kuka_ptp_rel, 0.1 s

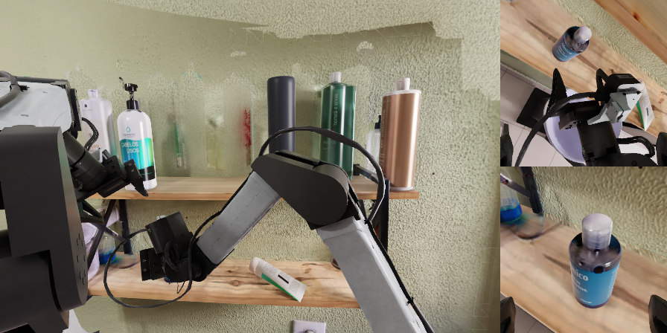R joints 65 119 70 23 35 17, 322 219 121, 83 42 -36, 44 -90 -2, 91. L joints 31 58 77 -78 28 -6, 218 269 298, 63 -17 -76, 33 -83 46, 94. Camera -234 5 444, 99 -1 -16, -1 -100 -2

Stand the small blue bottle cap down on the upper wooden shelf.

R: PTP_REL {A1 -1.26, A2 2.23, A3 2.00, A4 0.63, A5 -1.11, A6 -0.71}
R: GRIP(82.8)
L: GRIP(93.8)
